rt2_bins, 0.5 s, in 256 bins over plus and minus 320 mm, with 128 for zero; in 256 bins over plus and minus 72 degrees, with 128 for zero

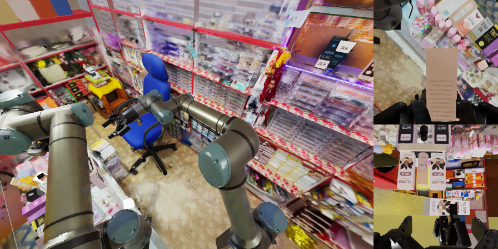R 358 429 374, -53 80 -28, -83 -56 0, 87. L 244 544 350, -1 0 -100, -3 100 0, 38. Camera -128 65 925, 68 -4 -73, -5 -100 1

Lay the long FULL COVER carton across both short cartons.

0 128 128 128 128 128 128 0 146 142 126 128 128 169 145
